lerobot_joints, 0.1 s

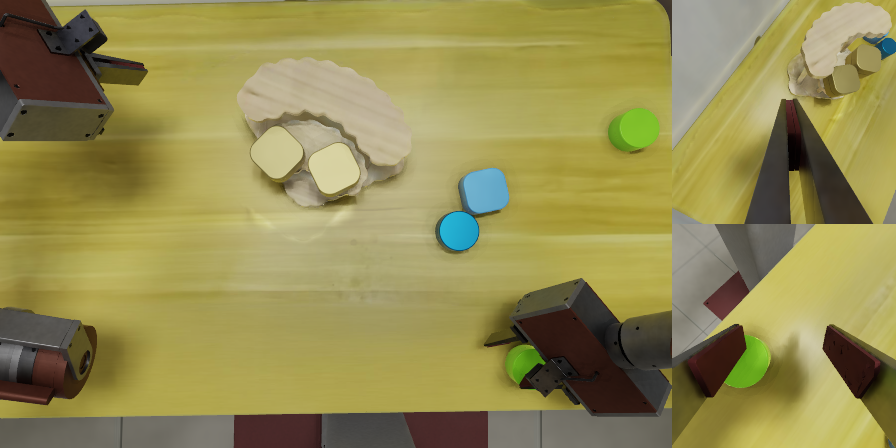R joints 12 95 -59 -110 -3 -5 65, 229 -177 72, -29 42 -86, 75 65 6, 64. L joints -124 -91 100 -105 -34 116 21, 558 276 201, 18 -47 -86, -81 -57 14, 0. Camera 377 50 742, 4 1 -100, 1 -100 -1
{"right_j1.pos": 12.2, "right_j2.pos": 94.7, "right_j3.pos": -59.4, "right_j4.pos": -110.2, "right_j5.pos": -2.5, "right_j6.pos": -5.4, "right_j7.pos": 65.1, "right_grip.pos": 76, "left_j1.pos": -123.7, "left_j2.pos": -91.2, "left_j3.pos": 100.4, "left_j4.pos": -104.7, "left_j5.pos": -34.4, "left_j6.pos": 116.4, "left_j7.pos": 21.0, "left_grip.pos": 0}

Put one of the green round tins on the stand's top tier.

{"right_j1.pos": 13.2, "right_j2.pos": 94.1, "right_j3.pos": -61.9, "right_j4.pos": -112.2, "right_j5.pos": -3.6, "right_j6.pos": -8.5, "right_j7.pos": 63.3, "right_grip.pos": 76, "left_j1.pos": -123.7, "left_j2.pos": -91.2, "left_j3.pos": 100.4, "left_j4.pos": -104.7, "left_j5.pos": -34.4, "left_j6.pos": 116.4, "left_j7.pos": 21.0, "left_grip.pos": 0}
